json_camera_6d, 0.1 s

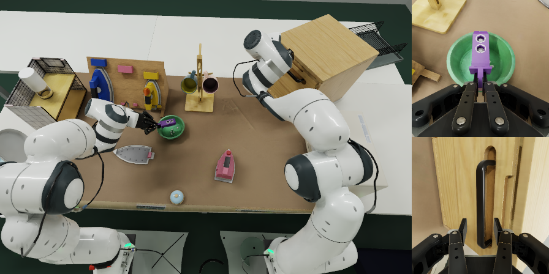R 362 -308 1024, 60 5 79, 63 -64 -44, 43. L -240 -56 1133, 64 18 75, 29 85 -45, 9. Camera 1046, 1 -48 -88
{"right": {"position": [0.362, -0.308, 1.024], "rotation": [-0.488, -0.765, 0.420, 0.629, -0.642, -0.438], "gripper": 0.043}, "left": {"position": [-0.240, -0.056, 1.133], "rotation": [0.714, -0.502, -0.487, 0.289, 0.846, -0.449], "gripper": 0.009}}

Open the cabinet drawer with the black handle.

{"right": {"position": [0.359, -0.313, 1.027], "rotation": [-0.491, -0.766, 0.415, 0.621, -0.642, -0.450], "gripper": 0.044}, "left": {"position": [-0.241, -0.055, 1.131], "rotation": [0.715, -0.503, -0.485, 0.290, 0.845, -0.449], "gripper": 0.000}}
